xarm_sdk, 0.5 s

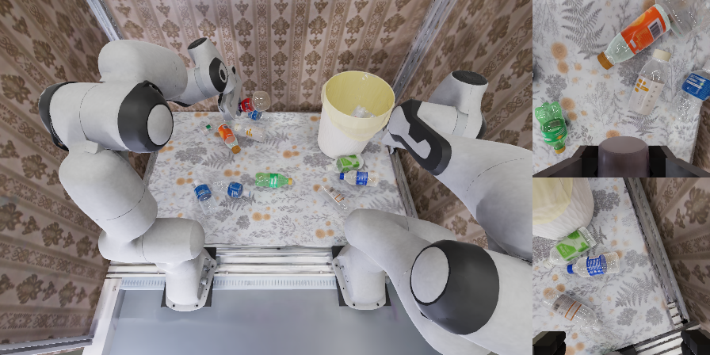R 272 -431 309, -2 -1 -100, -34 -94 2, 78. L 547 128 252, -2 -34 -94, 99 -10 1, 30. Camera -169 6 952, 49 2 -87, 0 -100 -3
right.set_servo_cartesian([272.3, -431.2, 309.2, 178.9, 1.0, -19.9])
right.set_gripper_position(850)
left.set_servo_cartesian([547.0, 128.1, 252.2, 179.2, 20.2, 83.9])
left.set_gripper_position(332)

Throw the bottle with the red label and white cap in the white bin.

right.set_servo_cartesian([272.3, -431.3, 309.2, 178.9, 1.0, -20.0])
left.set_servo_cartesian([544.0, -43.2, 323.1, 180.6, 41.1, 84.5])
left.set_gripper_position(277)
